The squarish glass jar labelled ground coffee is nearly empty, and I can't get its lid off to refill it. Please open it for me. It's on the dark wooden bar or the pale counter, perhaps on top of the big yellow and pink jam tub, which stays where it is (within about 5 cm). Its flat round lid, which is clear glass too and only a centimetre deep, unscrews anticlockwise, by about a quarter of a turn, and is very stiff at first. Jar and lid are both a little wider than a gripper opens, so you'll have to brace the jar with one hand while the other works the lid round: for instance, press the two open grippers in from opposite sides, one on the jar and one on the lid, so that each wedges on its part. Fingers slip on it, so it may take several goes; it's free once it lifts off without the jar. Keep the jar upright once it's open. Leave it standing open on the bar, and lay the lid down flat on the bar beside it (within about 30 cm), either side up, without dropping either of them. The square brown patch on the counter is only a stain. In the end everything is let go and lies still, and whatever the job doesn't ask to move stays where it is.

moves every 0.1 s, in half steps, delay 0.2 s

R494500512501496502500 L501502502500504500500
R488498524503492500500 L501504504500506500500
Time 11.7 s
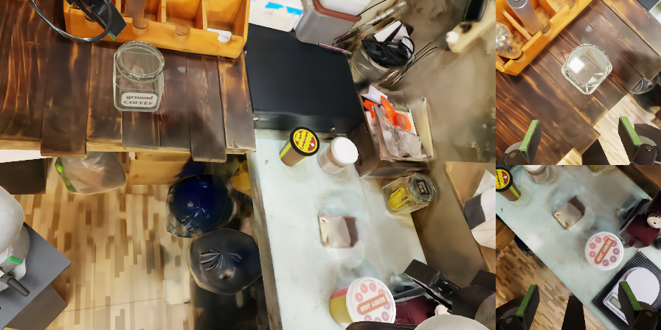C556 R626618273529588539582498443085e528576158 L476621376526589537583499444085e407576244

R478498547506486501500 L503510508500512497500
R472498562507482502500 L504514512500516497500
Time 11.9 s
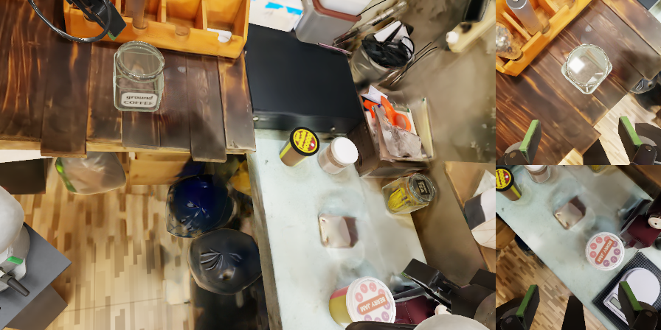C556 R624618275528587540584499445085e529575158 L476622376527589537581499442085e407575244

R480500549505486504500 L505510509499512496500
R480498549504486502500 L505508509500512497500
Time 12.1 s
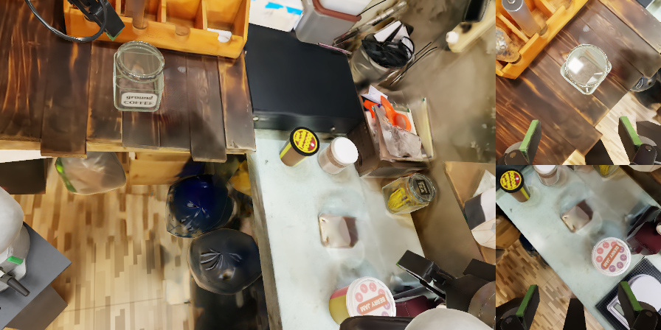C556 R621618281525586544587500451085e533573158 L476623377530589535578499437085e405575246

R475498552506484501500 L503508510502516499500
R463498569510480503500 L504514512500518497500
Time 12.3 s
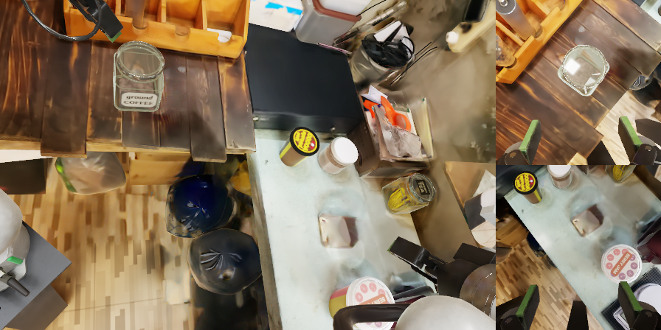C556 R620618285522586546589501454085e536571158 L477624377532588534575498434085e404574247

R482500545507488502500 L503510510500512497500
R483500541504488502500 L505508509500512497500
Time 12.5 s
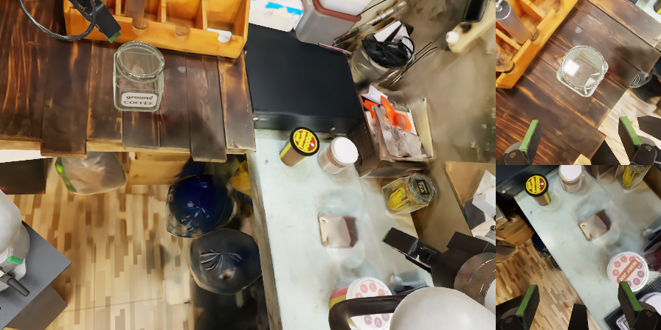C556 R615618292518585550592503461085e540570158 L477625378535588532571498430085e403573249

R472500549506482501500 L502510509500516497500
R458502570508478504500 L503514513499518496500
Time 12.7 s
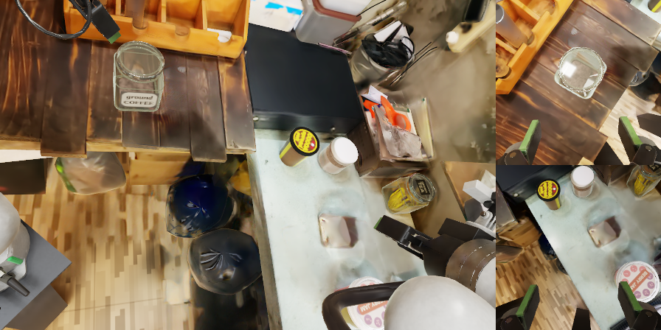C556 R615618295516584552593504464085e544568159 L477626379536588531568498427085e401573251

R479502544505488504500 L506508511500512497500
R481500538504488502500 L505506509500512497500
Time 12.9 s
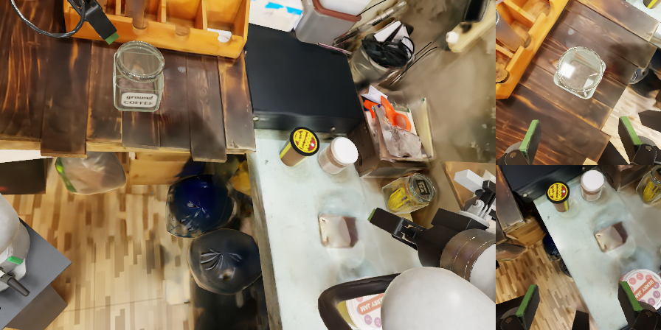C556 R610618302511583555596506472085e548566161 L477628380540587528563496422085e400572253

R471500548506482501500 L503510510502516499500
R456506567507478502500 L503514513499518496500
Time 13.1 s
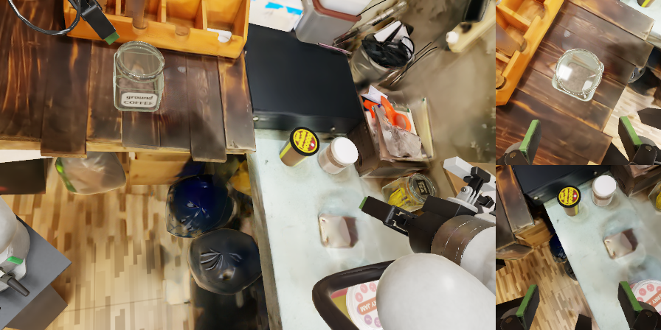C556 R609618305509582556597506476085e551564162 L478628381541587527560497420085e399571256

R479506544504488502500 L506508511500512497500
R479502539506488501500 L505506509500512497500
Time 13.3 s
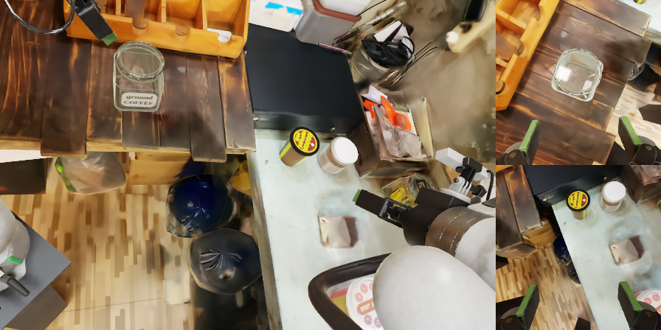C556 R603619312504581559598507484085e555562164 L478630382544587524555496416085e397571258

R469502545508484501500 L503510510500516497500
R453508564508478504500 L503516513499520496500
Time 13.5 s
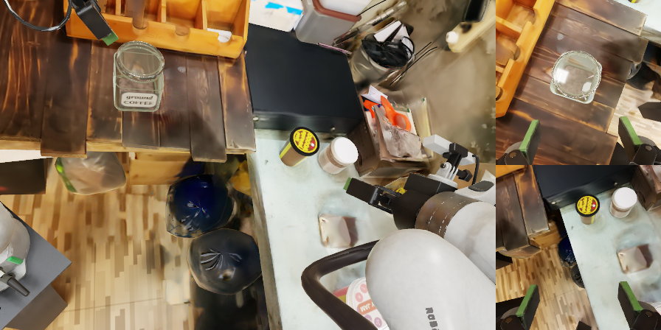C556 R602619315502580560599507488085e559560167 L478630382545586523551496414085e396570260

R475508542504488502500 L506508511500512497500
R478504537505488504500 L505506509500512497500
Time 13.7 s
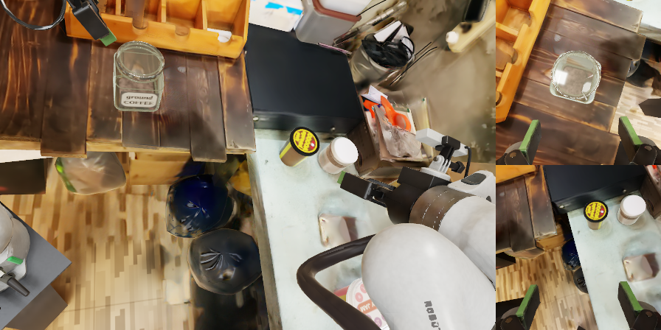C556 R597620321496578562600508496085e562558170 L478632384548586519545495411085e395569263

R465504543507484502500 L502510509502516499500
R450512559508478504500 L503516513499520496500
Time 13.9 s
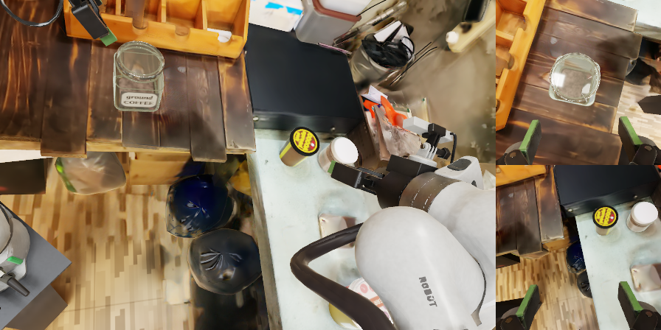C556 R595620324494577563600509499085e566557173 L479632384549585518542496409085e394569266

R473510544506488501500 L506508511500512497500
R475506537506488501500 L505508509500512497500
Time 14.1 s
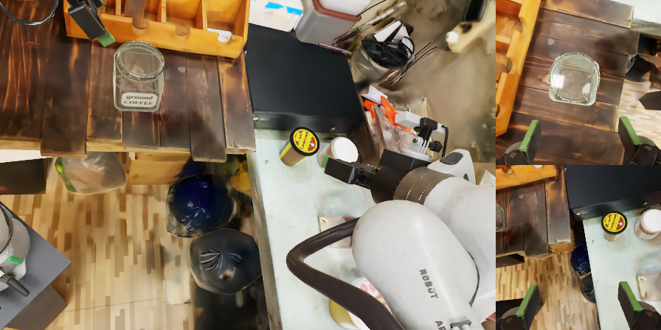C556 R589621330488576564599510507085e569556176 L479634385551585515535495406085e393568269

R464506538506484501500 L502510509502516499500
R447514556508480504500 L503516513499520496500
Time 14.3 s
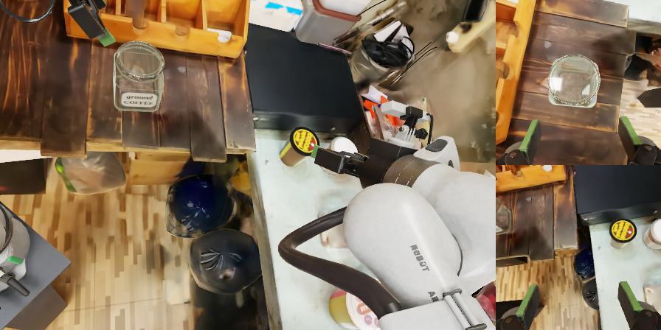C556 R588622333486575565599509511085e572554180 L479635386552584513531496405085e392568271

R473512541504488502500 L504508512498512497500
R474510535504488502500 L503506510499512498500
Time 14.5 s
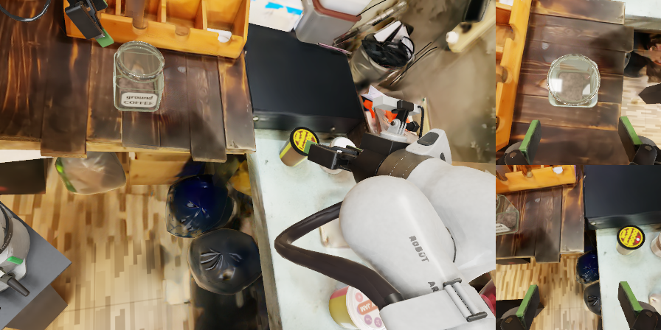C556 R582623338480573566598510518085e575553184 L479636387554584510524495403085e392567274

R461508538507484502500 L502510509502516499500
R443516554508480504500 L503514513500520497500
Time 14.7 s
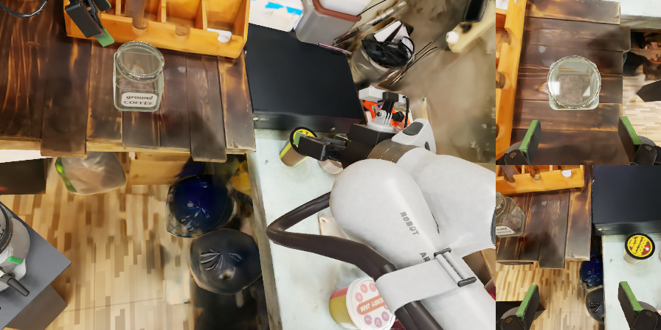C556 R580624341478572566597510522085e578553188 L480637388554584507521495402085e391567277

R469514539506488501500 L505510509499512496500
R473510534504488502500 L503508510500512497500
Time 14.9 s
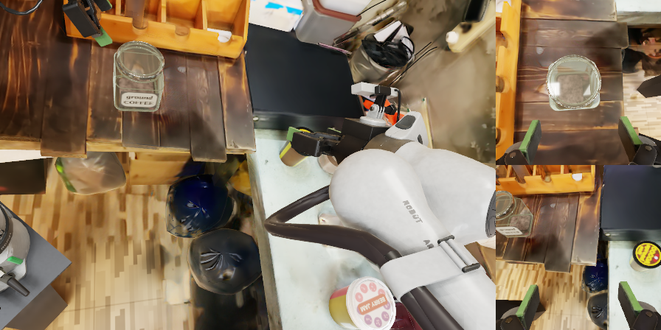C556 R573626346472570566595510530085e579552193 L480639389556583504514495401085e391566280

R463510534507484502500 L502510509500516497500
R444520549507480502500 L503514513499520496500
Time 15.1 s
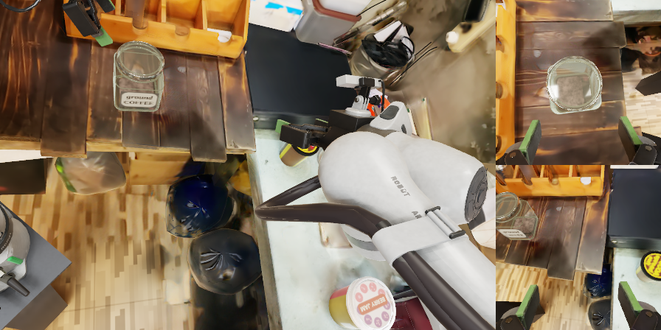C556 R572627349470569566594510533085e581552198 L480639390557582502510496401085e390566283

R468516537506490501500 L504508512499512498500
R469512532504490502500 L502508509499512498500
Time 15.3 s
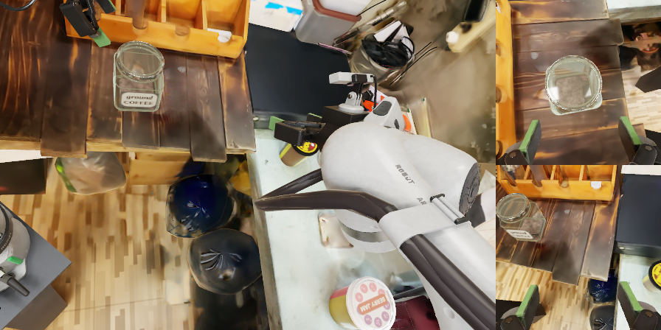C556 R565629354464567565591510540085e582552202 L480641391558582498503496400085e390566286

R459514532507484502500 L501512507500516497500
R440520544507480502500 L503514513499520496500
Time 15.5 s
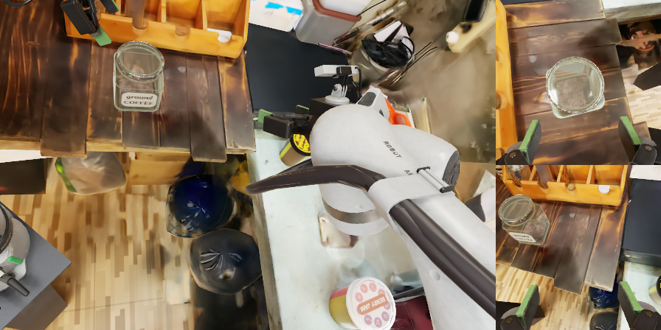C556 R563630356462566565590509543085e582551207 L481642391558582496499496400085e390565290

R466516534504490499500 L504508512500512497500
R468514527504490502500 L503506510500512500500
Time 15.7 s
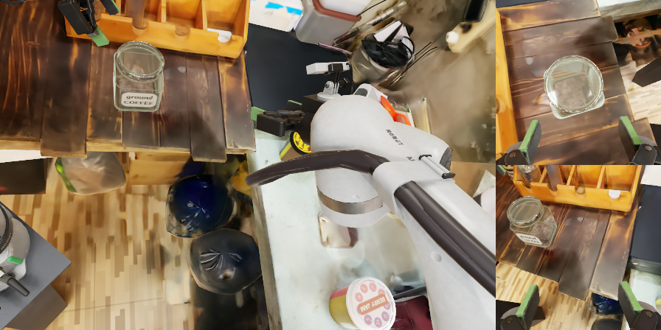C556 R556632360457564563586509550085e580551212 L481643392559581492492496400085e390565293

R459516529507484502500 L502510509500516497500
R443524541507482502500 L503516513500520497500
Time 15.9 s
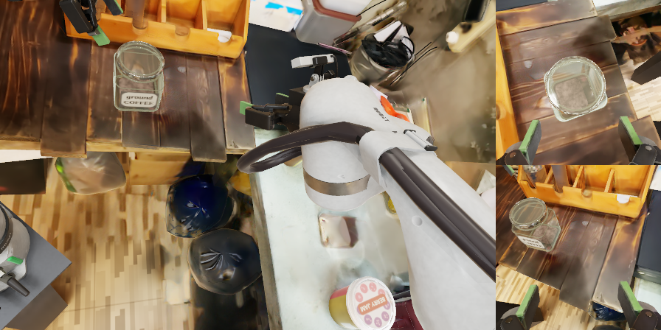C556 R553633362455564562585508553085e578551216 L481644393558581490488496401085e390565296

R463516534504490499500 L504508512500512497500
R462516527504490502500 L502508509499510498500
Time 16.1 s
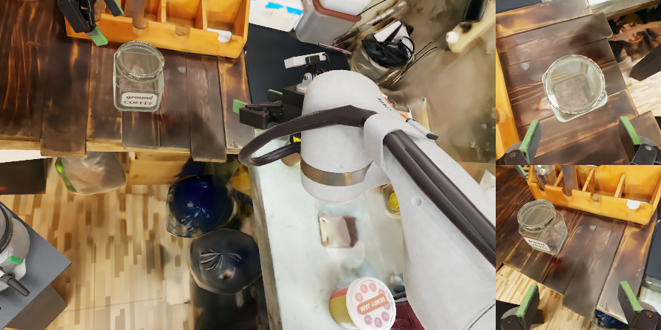C556 R548636366450562561581508559085e573551221 L481645394559580486481497402085e391565299

R458516525506486505500 L499512508500514497500
R444526536507482502500 L503516513500520497500
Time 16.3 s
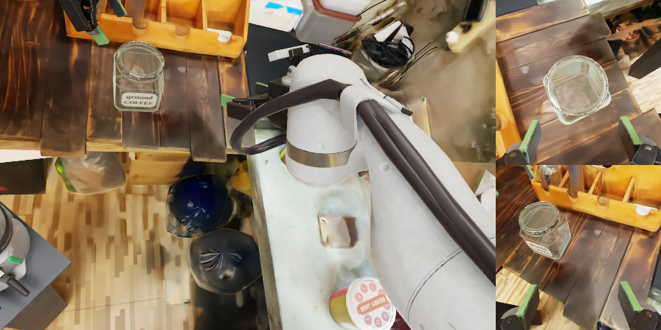C556 R544637368448561560579507561085e567551225 L482646395558580484478497403085e391565302

R462520529503490498500 L505508509499512498500
R463516524503492500500 L502506509499512498500
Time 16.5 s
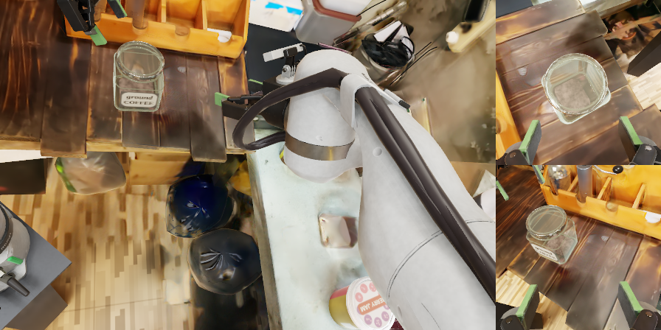C556 R538640371443559557574506567085e560553229 L482648396558579480471498404085e391565305

R457514523508488504500 L499510508500514497500
R440528531508482504500 L503514513500518497500
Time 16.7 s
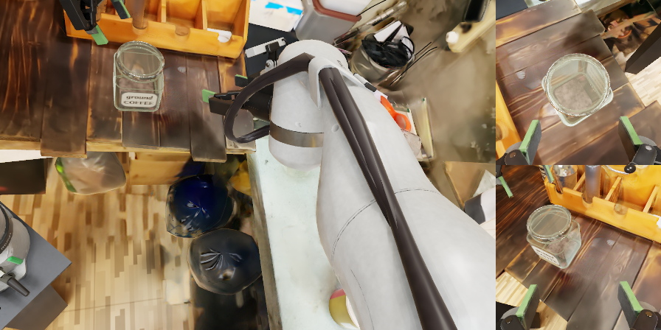C556 R534641373442559556573506568085e553554233 L482648396558579478467498405085e391565308

R461528525503490500500 L503510510500512500500
R462516522503492500500 L500508510500512500500
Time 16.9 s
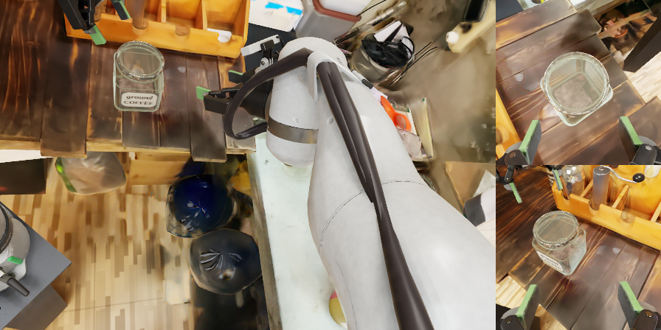C556 R528645376438557554568504573085e549556237 L482650397558578475462498408085e392566311

R458512520507488502500 L497510510500516497500
R441526525507484502500 L501514512500516497500
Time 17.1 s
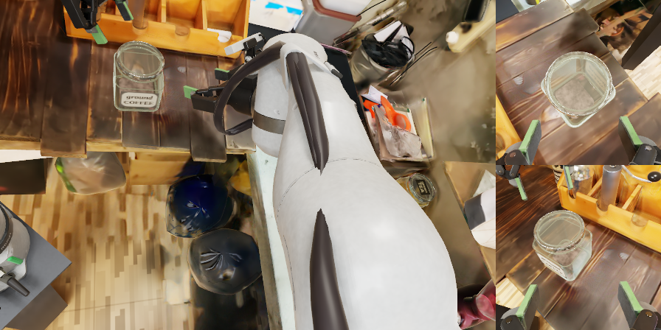C556 R525646378437557553566504575085e544559240 L482650398556578473458499409085e392566314

R462528522503492500500 L503510510500510500500
R471514518503494500500 L502506506500508500500
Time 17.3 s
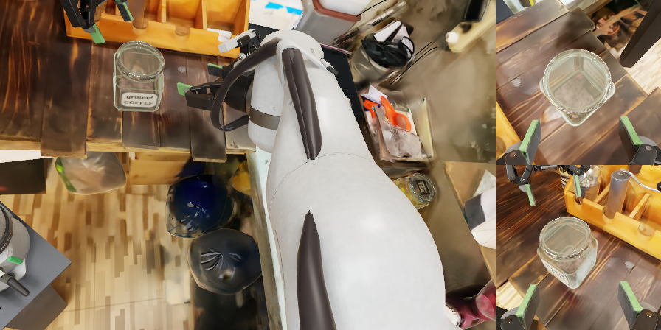C556 R519649380433555550561502579085e541561243 L482652399556577469452499412085e393567316

R474504512504492502500 L496504505499510498500
R471514512502492503500 L499506506499510498500
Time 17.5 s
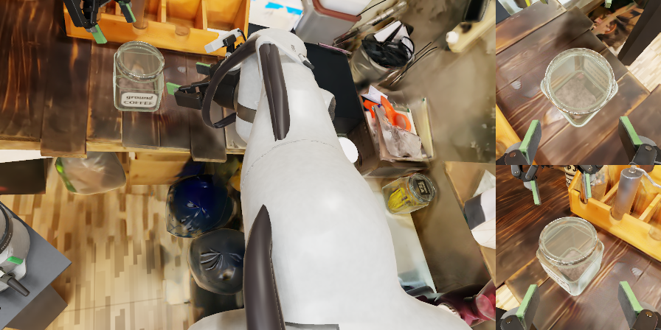C556 R516650381432555549560502580085e539563245 L483652399555577468450499413085e393567319

R477518513501496502500 L502504506500508500500
R482510509503496500500 L501504504
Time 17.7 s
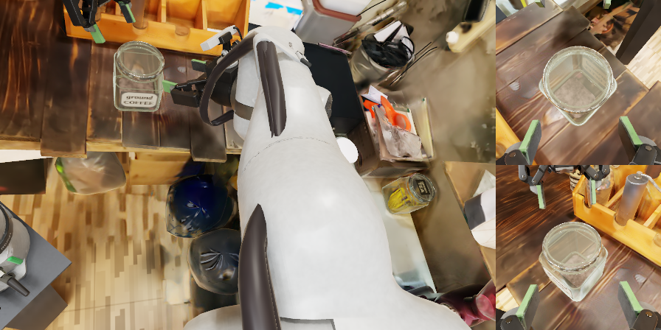C556 R513652382430554547557502582085e538564247 L483653400554577466447499415085e394568320

R486502508 L500502503500504500500
R491506507500498500500 L500504503
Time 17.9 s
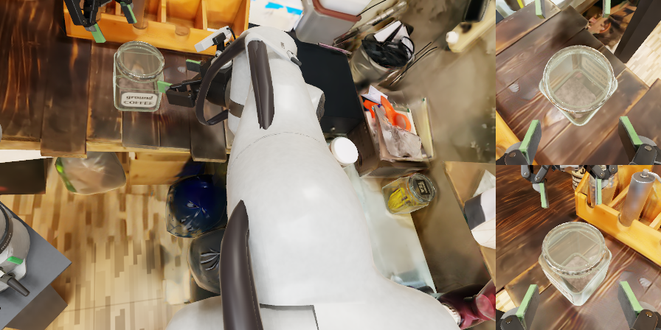C556 R510653383429553547556501583085e537565248 L483653400553577465446499416085e394568322

R489508506500496500500 L500502503500504497500
R488508507 L500502503
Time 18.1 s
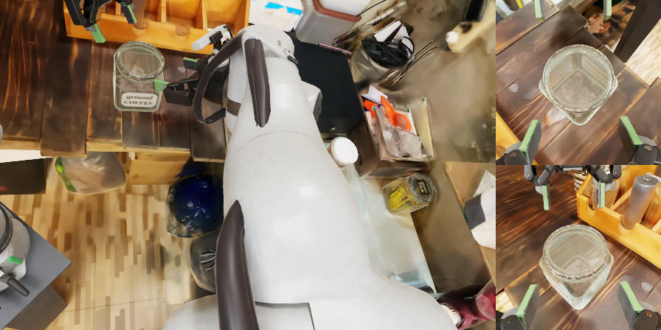C556 R510653384429553546555501583085e536566249 L483654401553577464445499417085e394568322

R488506507503496500500 L500502503499504498500
R492504506
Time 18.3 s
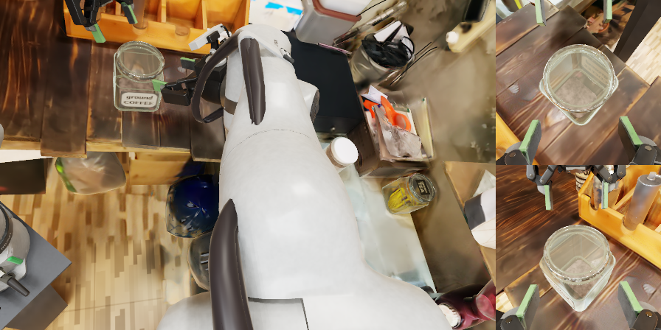C556 R508654384428553545554501584085e536567250 L483654401554576464444500417085e394569323

R495502504
hold
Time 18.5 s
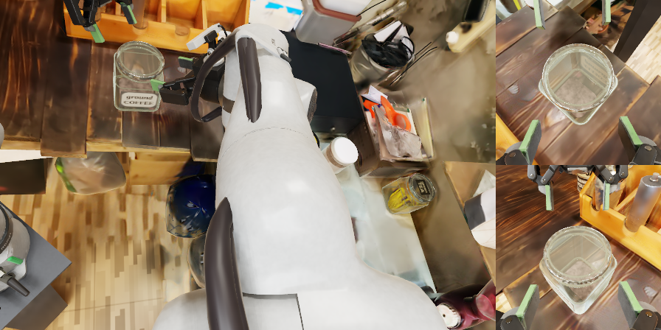C556 R507654384428553545553500585085e535567250 L483654401553576463443500418085e394569324

hold
hold
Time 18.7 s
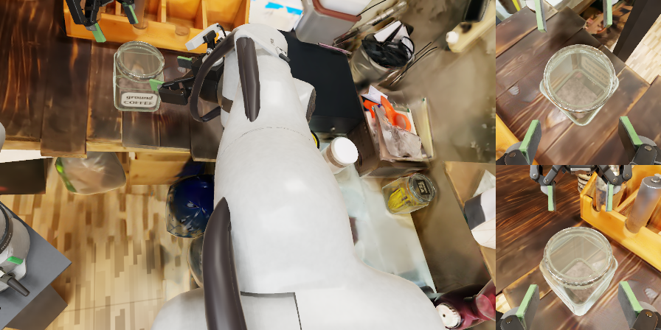C556 R507654385428553545553500585085e535568250 L483654401553576463443500418085e394569324

hold
hold
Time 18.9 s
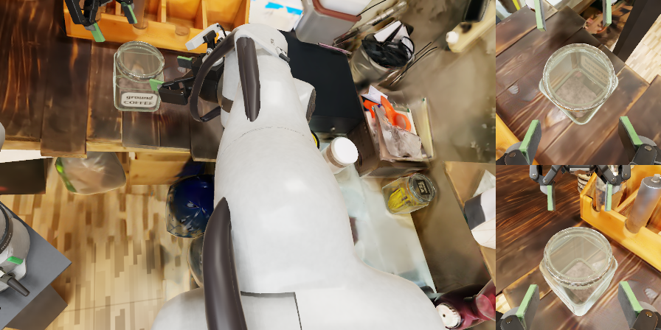C556 R507654385428552545553500585085e535568251 L483654401553576463443500418085e394569324

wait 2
R497514500 L503506498
R496526501 L506512495
R491552505500502500500 L514522492500502500500
R488566507 L518528491
